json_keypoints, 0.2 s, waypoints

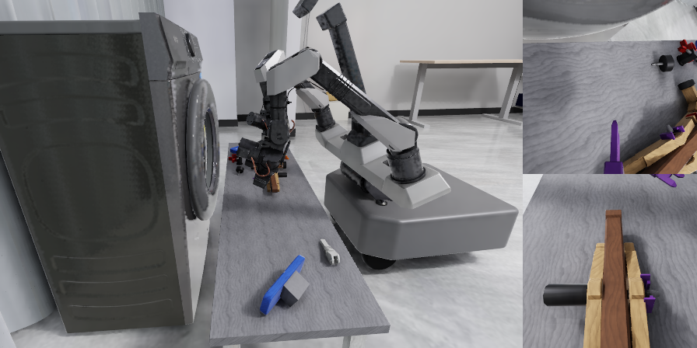R 267 -87 371, 5 60 -80, 100 -8 0, 55. L 330 127 387, 6 -72 -70, -44 -65 63, 9. Camera 451 1023 770, -12 -92 -37, -99 13 -1
{"right": {"points": [261.5, -159.5, 466.8, 229.9, -84.2, 371.1, 304.8, -90.1, 371.3]}, "left": {"points": [323.1, 213.1, 469.9, 324.2, 117.8, 395.6, 336.8, 136.5, 377.4]}}

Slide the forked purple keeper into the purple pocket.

{"right": {"points": [261.7, -159.4, 466.9, 229.5, -84.1, 371.2, 305.8, -90.0, 371.5]}, "left": {"points": [325.2, 189.8, 483.5, 329.2, 95.5, 408.7, 332.4, 109.1, 394.4]}}
